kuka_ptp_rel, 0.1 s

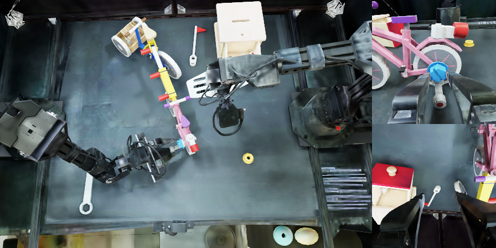R joints 1 0 10 -16 78 -96, 51 -104 182, 27 3 -96, -20 98 -3, 46. L joints -31 37 37 -55 -78 18, -81 1 44, 36 -93 -6, -93 -36 -7, 24. Camera -290 -27 914, 30 0 -95, -3 -100 -1

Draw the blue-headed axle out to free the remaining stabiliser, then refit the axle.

R: PTP_REL {A1 0.83, A2 1.86, A3 -2.48, A4 1.31, A5 0.66, A6 -0.25}
R: GRIP(45.9)
L: GRIP(0.0)
